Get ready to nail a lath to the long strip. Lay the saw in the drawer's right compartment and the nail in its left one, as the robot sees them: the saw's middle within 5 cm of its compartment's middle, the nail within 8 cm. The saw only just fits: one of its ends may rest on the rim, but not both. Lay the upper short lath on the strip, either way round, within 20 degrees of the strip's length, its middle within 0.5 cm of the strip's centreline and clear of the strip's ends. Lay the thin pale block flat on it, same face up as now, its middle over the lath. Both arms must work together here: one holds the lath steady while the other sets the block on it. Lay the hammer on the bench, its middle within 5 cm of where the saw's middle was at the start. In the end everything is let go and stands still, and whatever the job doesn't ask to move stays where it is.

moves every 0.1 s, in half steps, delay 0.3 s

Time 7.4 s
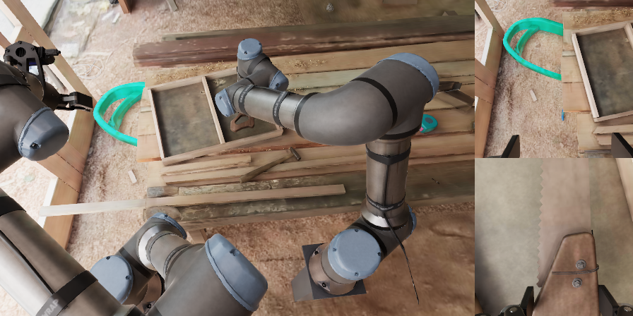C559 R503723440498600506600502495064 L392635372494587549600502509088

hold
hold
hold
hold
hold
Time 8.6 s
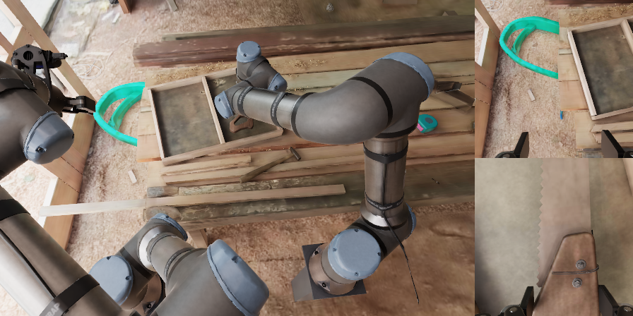C559 R503726440498600507600502495064 L396638371495587549600503505065

R502524498500500500516 L650638481476598518500
R500514498500500500516 L652642482474600518500
R500508498500500500516 L652644482474602518500
R500482498500500500516 L652644480474602518500
R502458498 L652646480474602518500
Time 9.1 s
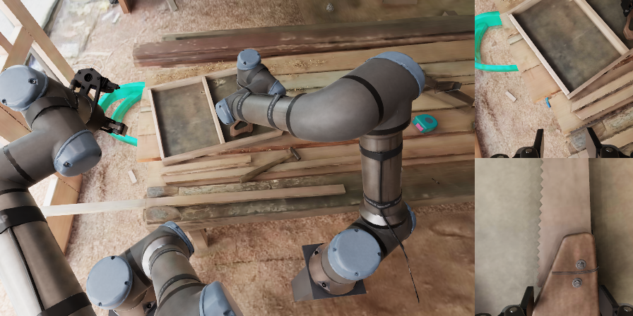C559 R503733440498600507600502495064 L415656370507592538593508463044

R512420477498510500460 L652646480474602518500
R524384458498520502460 L652646480474602518500
R548396414494546503460 L648640479476598518500
R568418374490568505490 L644636479476594518500
R587452341485586507467 L624618483483574515500
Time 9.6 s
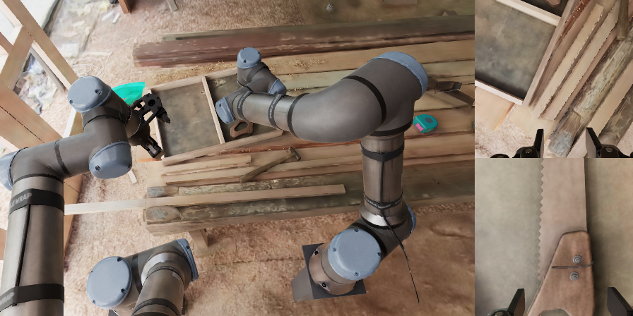C559 R503729439498600507600502494080 L438678367514597520560507420044

R596478322483598509482 L604600485487554511500
R601496312483604509495 L571570488491534505500
R604508307483608509500 L545544492496520504500
R601524312483606509500 L524524496498510502500
R598538320485604509500 L510512497
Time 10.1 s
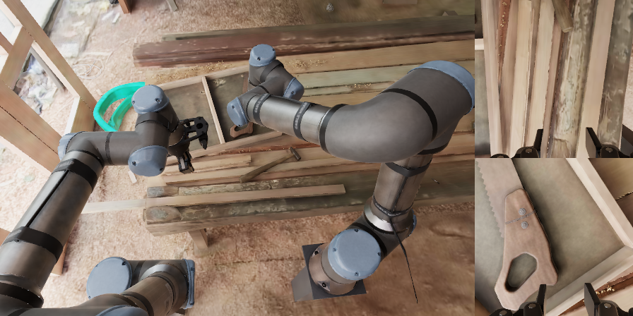C559 R513718421497600502592503460039 L458697365511599504521501402044

R575558362487580507500 L504506498
R553572404491556505500 L502504498
R531560443494534501500
R517542469498518502500
R509524485498508500500
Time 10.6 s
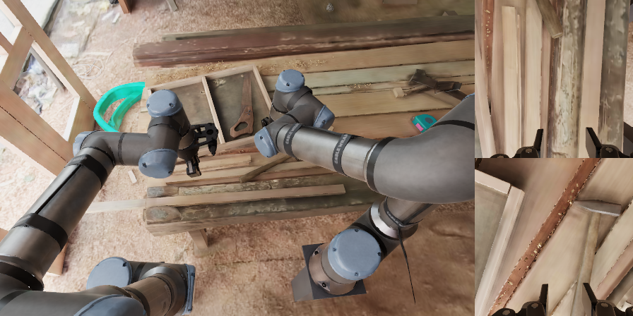C559 R527722395493600497559502420036 L462701364510599501515500401044

R505514492
R502506496
R502504498
hold
hold
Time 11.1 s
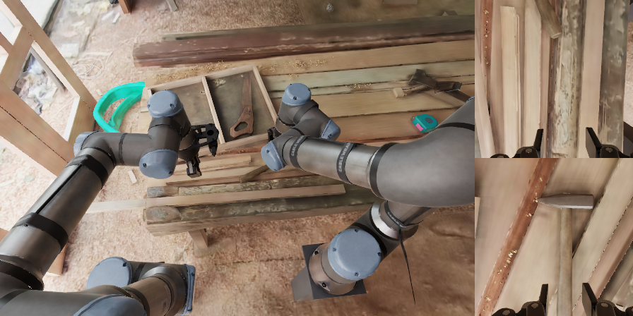C559 R530728390492600496550501414036 L462701364510599501514500401044

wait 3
R500514500 L500512520
R502530500500502498500 L501526538
R502544500 L503554577
R502556500 L504578609
R502554500 L505604627500498500500
R500550500 L504624635
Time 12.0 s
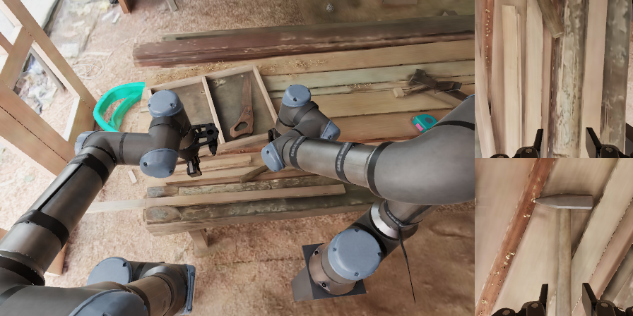C559 R530730389492600495550500413036 L462702365510599501515500401044

R500536500 L504624607
R500522500 L503620577
R500512500 L502588546
R500506500 L502558524
L501534510
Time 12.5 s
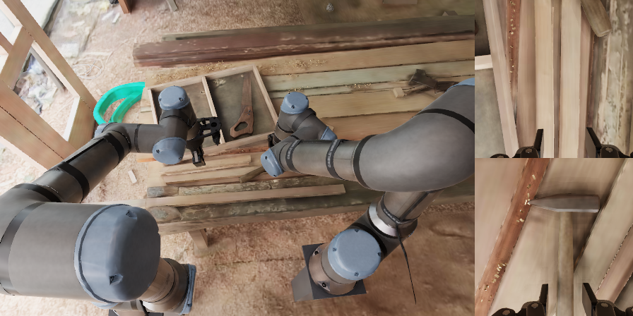C559 R531737389492600495549500413036 L463717382510599501515500401044

L500518504
L500508500
hold
hold
L500494498
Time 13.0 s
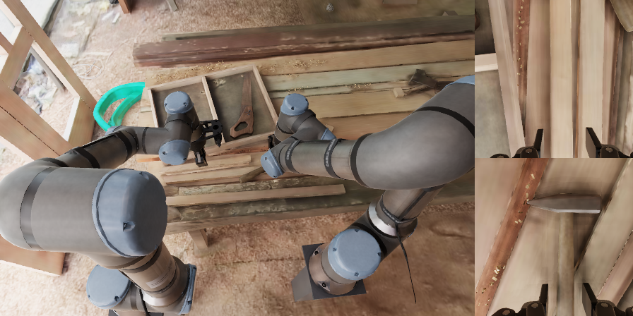C559 R531738389492600496549500413036 L463726387510599501515500401044

L500494498
L500494500
L500494500
L500496502
hold
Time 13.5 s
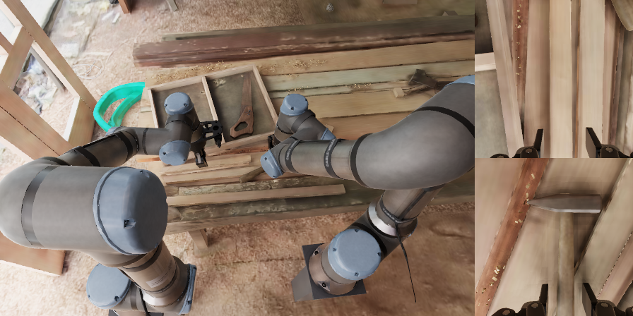C559 R531739389493600496549500413036 L463727387510599501515500401044

hold
hold
hold
hold
hold
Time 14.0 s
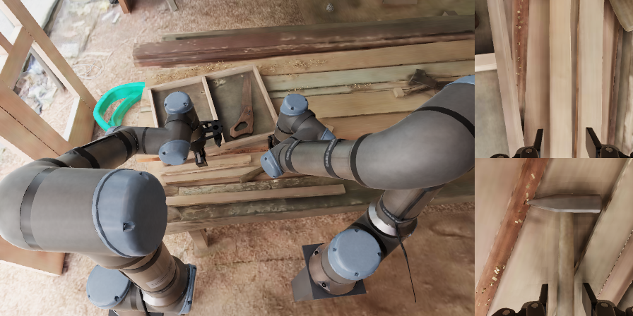C559 R531739389493600496549500413036 L463726387510599501515500401044

R500500500500502500464 L500516500
R500500500500502500464 L500530500
R500500500500502500464 L500544500
L500554498
R500500500500500500475 L500552498
R500500500500500500482 L500546498
R500484500500500500482 L500534496
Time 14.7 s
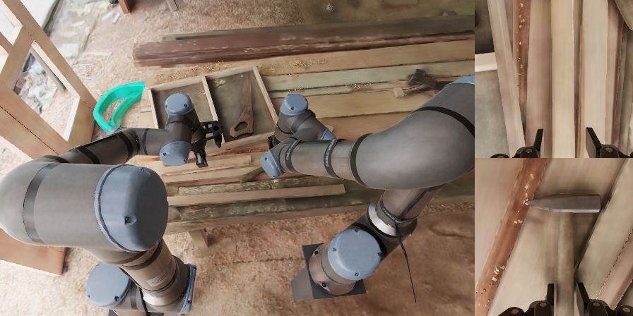C559 R531739389493600496549500413021 L463728387510599502515500401044

R500470500500500500482 L500522496
R510436503 L500514496
R522408506500502500490 L500508496
R571410516502508498490 L500504496
R616422526502514498490 L500502498
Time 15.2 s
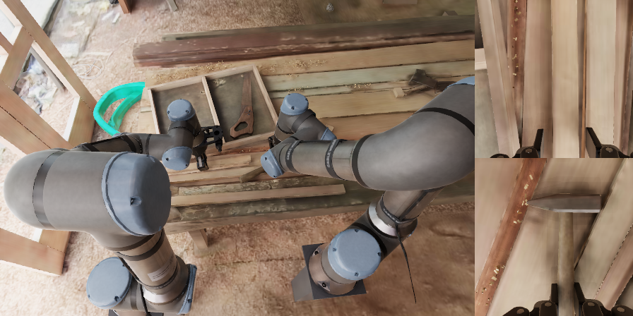C559 R531737389493600495549500413018 L463734388510599502515500401044

R658448534502518496490 L500502498
R685472541502522496490
R699488542502524496490
R707500543502524496490
R711504543502524496490
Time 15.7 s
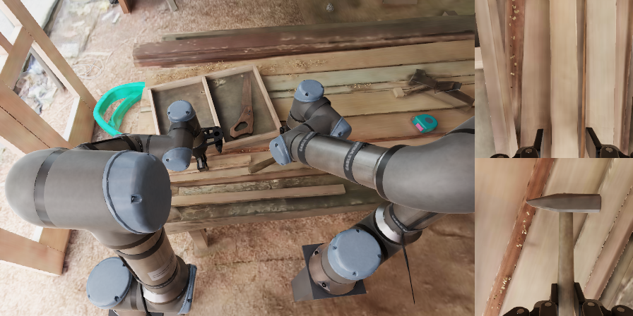C559 R543726392493600496544500410018 L463735387510599501515500401044

R713508543503524494490
R715510543503524494490
R715510543503524494490
R709518543502524496490
R701526540502522496490
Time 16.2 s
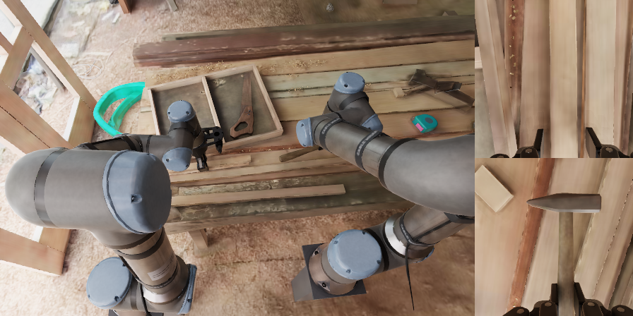C559 R573725399495600498532500405018 L463735387510599501515500401044

R658544530502516498490
R614558522502510498490
R571550512
R539538508
R520522504
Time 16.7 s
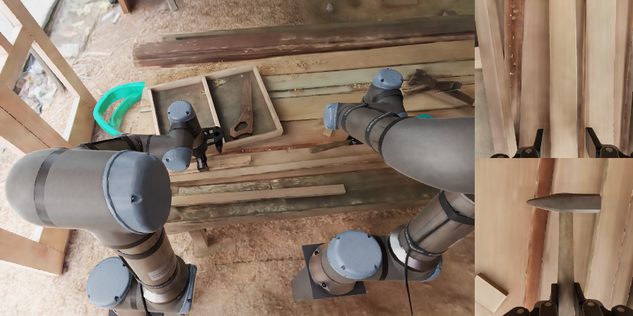C559 R602729405497600500521501402018 L463735387510599501515500401044

R510512503
R506506503
R504504500
hold
hold
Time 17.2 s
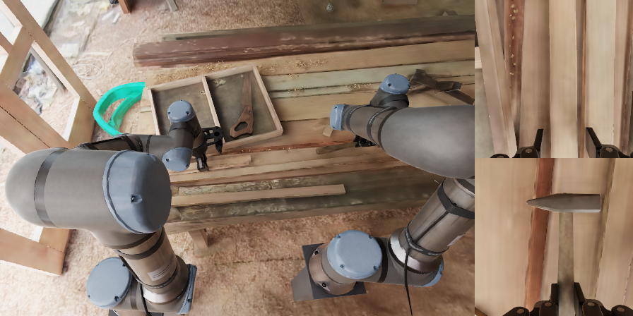C559 R609734406497600501519501402018 L463735387510599501515500401044

hold
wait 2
R498512502 L500500500500502500460
R498526502 L500500500500502500460
R498534502 L500500500500502500460
R498538498
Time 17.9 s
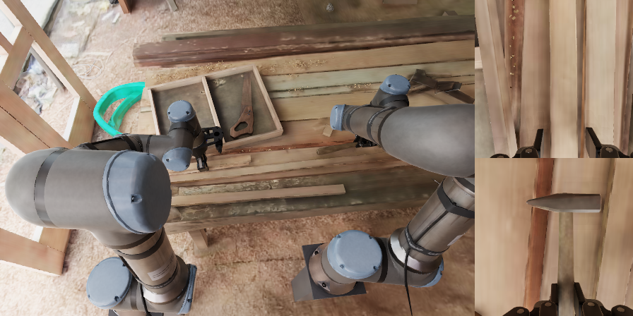C559 R610734406497600501520501402018 L463735387510599501515500401044

R498530498498500500516 L500500500500502500471
R498520498498500500516 L500500500500502500473
R498512498498500500517 L500486500500500500473
R498506498500500500517 L500472500500500500473
R498482498500500500514 L503442492
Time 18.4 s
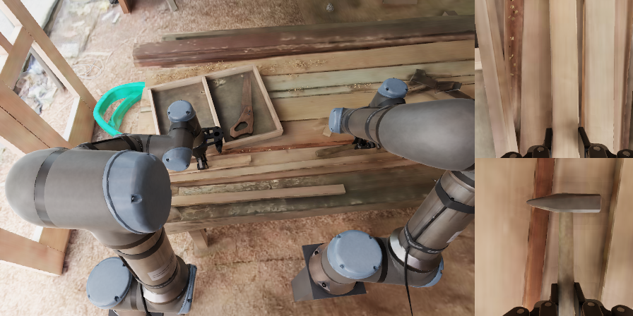C559 R610738406497600501520501402018 L463735387510599501514500401028

R498460498 L508414483500502500490
R485434513500486500516 L527408442500506500490
R471412528500470500516 L545408406500510502490
R449422550502442500516 L560430373500512502490
R432436566502420500516 L568450351500512504490
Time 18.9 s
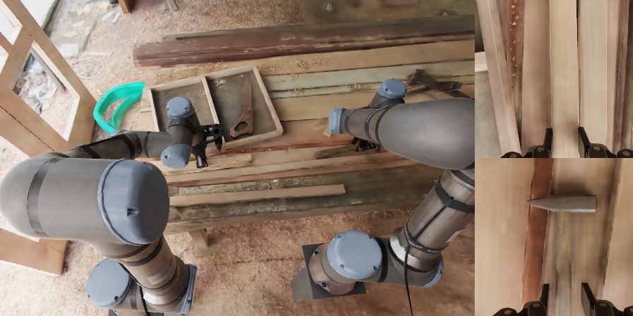C559 R609738406497600500520501402034 L463729386510599501514500401028

R419460579502404498505 L558482369500510502490
R410478586502394498500 L548506394500506502490
R408496590502388498500 L531514428
R405508592502386498500 L518514457
R421524577502408500500 L508510477
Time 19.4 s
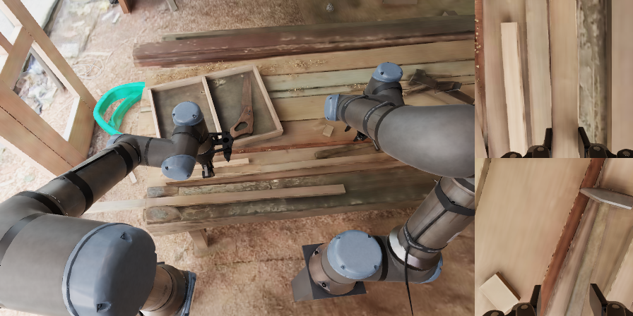C559 R602728413498600500548501412050 L472719369509600501508500400028

R436540561502430500500 L503506488
R458534540500456500500 L501504494
R474526524500476500500
R487514513500488500500
R493506507
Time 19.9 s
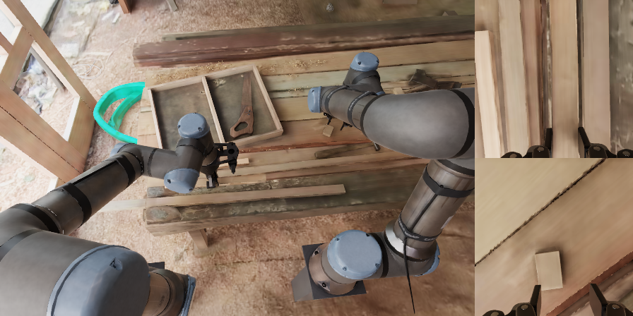C559 R590730426498600500585502447050 L474721362509600500507500400028

R496502504
hold
hold
hold
hold
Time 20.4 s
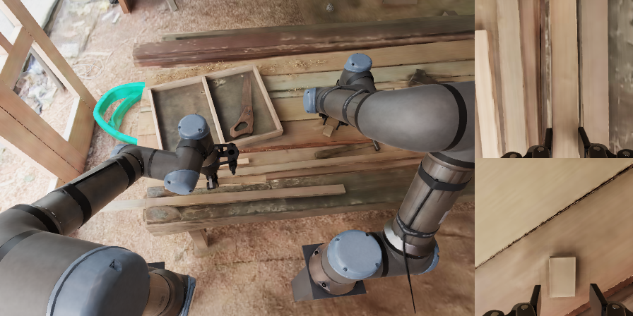C559 R587733428498600500589502454050 L475721362509600500507500400028

hold
R502514502 L501502484
R502528504 L503504468
R502542504 L505514444
R502552502 L507524424
R502552498 L506532434
R502548498 L505536448
R502534498 L503534468
R502522496 L502530480
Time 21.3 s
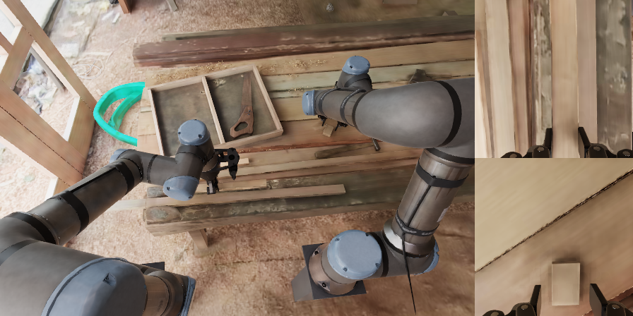C559 R587737429498600500589502454050 L475723357509600500507500400028

R502514496 L501522490
R502508496 L501516492
R502506496 L500510496
R502504498 L500508496
L500506496
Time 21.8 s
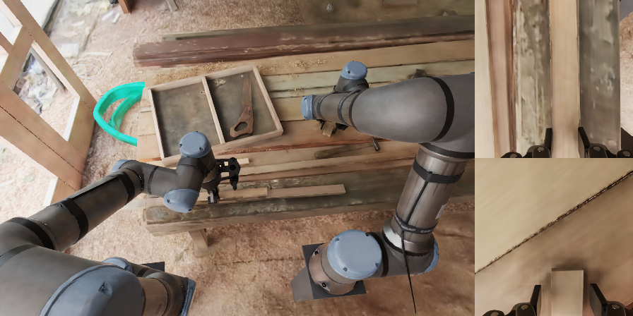C559 R587741429498600500589502454050 L475727352509600501507500400028

L500504496
L500502496
hold
hold
hold
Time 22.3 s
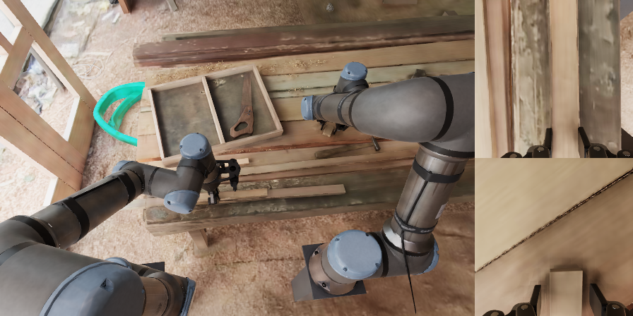C559 R587742429498600500589502454050 L475728352509600501507500400028

R500498500500500500460
R500498500500500500460
R500498500500500500460
hold
R500498500500500500461
R500498500500500500470
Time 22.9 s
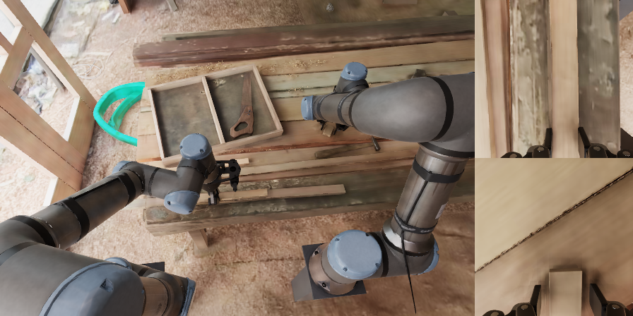C559 R587742428498600500589502454044 L475728352509600500507500400028

R500482500500500500470
R500468502502500500470
R494430495502504500490
R489398491500506500490
R454390458500522500490
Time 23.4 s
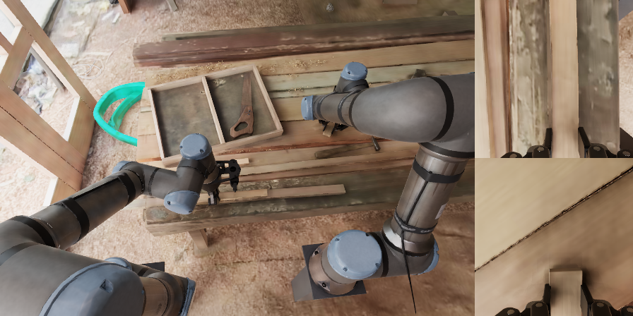C559 R587741428498600500589501454030 L475728351509600500507500400028

R422392429498534500490
R389416398498546502490
R367442374498554502490
R354462360498558502490
R349476352498560502490
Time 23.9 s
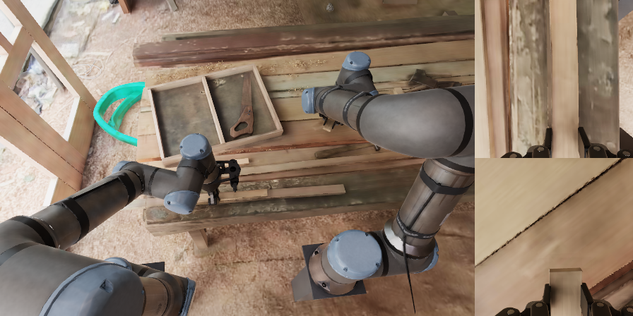C559 R583728424498600500585502448030 L475728351509600500507500400028

R347482350498562502490
R345486348498562502490
R345486348498562502490
R345486346498562502490
R345486346498562502490
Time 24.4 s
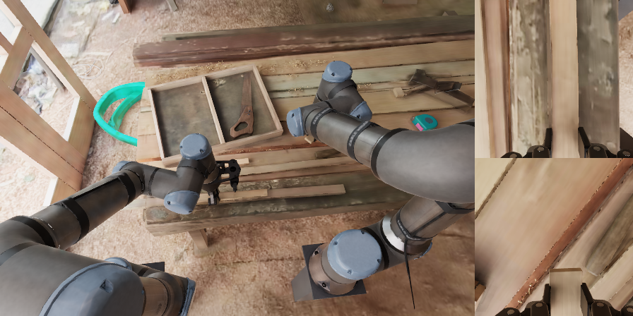C559 R561721404497600500566502425030 L475728351509600500507500400028

R345486346496562502490
R345488346496562502490
R345488348496562502490
R351490350498556502490
R354492354498552500490
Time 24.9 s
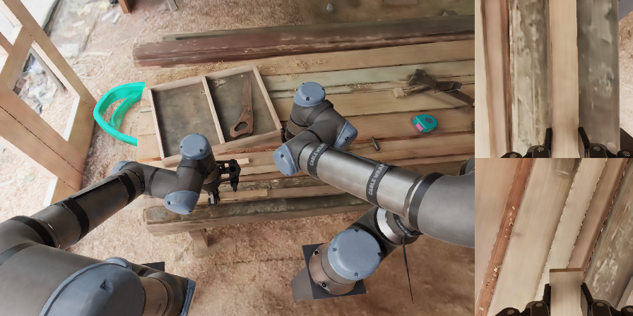C559 R537719382496600500539501408030 L475728351509600500507500400028

R380506379498538500490
R406522403498526500490
R439522436500514500490
R463518463500508500490
R482512480
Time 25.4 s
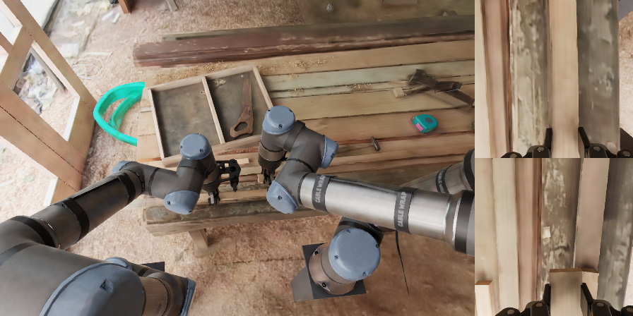C559 R515717360495600499512500401030 L475728351509600500507500400028

R491508491
R496506496
R498504498
hold
hold
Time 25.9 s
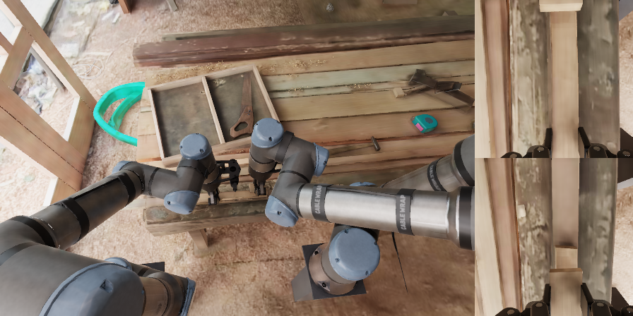C559 R509720354495600500507500400030 L475728351509600500507500400028

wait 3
R498514498
R498528498
R496534496
R496536496
R496528496500500500520
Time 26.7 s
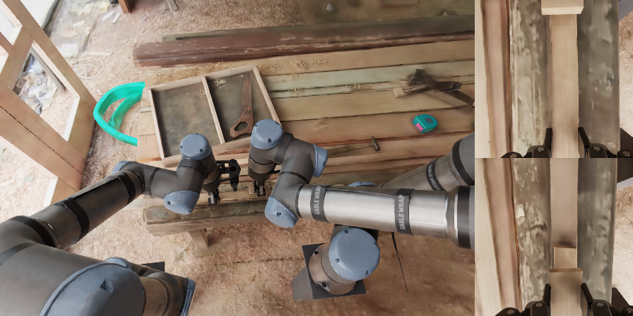C559 R509720354495600500507500400030 L475728351509600500507500400028

R498518498500500500520
R498510498500500500520
R498504498500500500520
R500478500500500500519
R500454500
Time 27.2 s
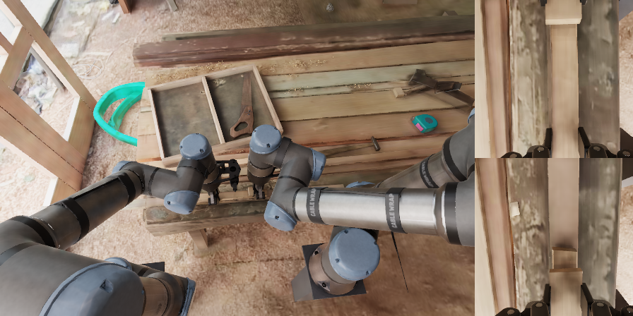C559 R509725353495600500507500400031 L475728351509600500507500400028

R534430503500500500464 L500500500500500500521
R566412506500500500464 L500500500500500500521
R618432511500506500464 L500500500500500500521
R660456512500514500490 L500500500500500500521
R687480515500524500475 L500484500500500500514
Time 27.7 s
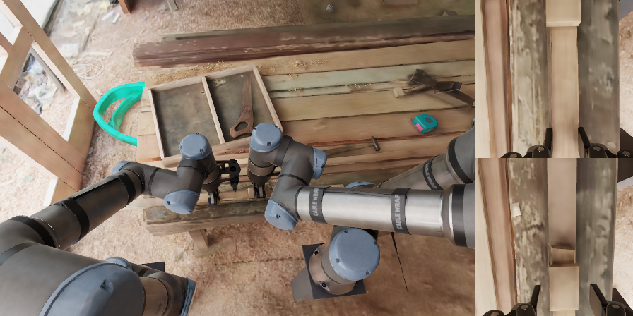C559 R510721353496600500507500400050 L475728351509600500507500400028

R708500515498534500489 L500470500
R714510513498540500500 L492438501
R718514514498544500500 L486410501
R720516512498546500500 L454390498
R720516512498546500500 L424376495
